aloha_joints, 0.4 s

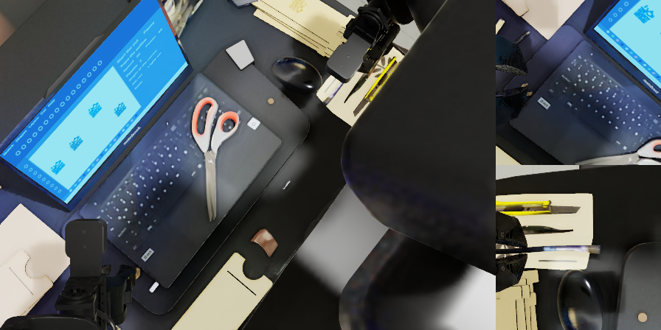R joints -9 -65 59 -119 20 47 48, 230 -320 46, 0 0 -100, 100 3 0, 9. L joints 3 66 -22 -131 41 68 -6, 309 282 141, 25 -17 -95, -75 -65 -9, 16. Camera 138 134 1007, 13 -16 -98, -77 -64 0
[0.048, 1.150, -0.385, -2.295, 0.715, 1.190, -0.109, 0.17, -0.155, -1.133, 1.032, -2.070, 0.354, 0.815, 0.834, 0.10]

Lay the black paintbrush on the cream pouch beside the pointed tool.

[0.048, 1.150, -0.385, -2.295, 0.715, 1.190, -0.109, 0.17, -0.152, -1.102, 1.041, -2.001, 0.355, 0.777, 0.809, 0.00]
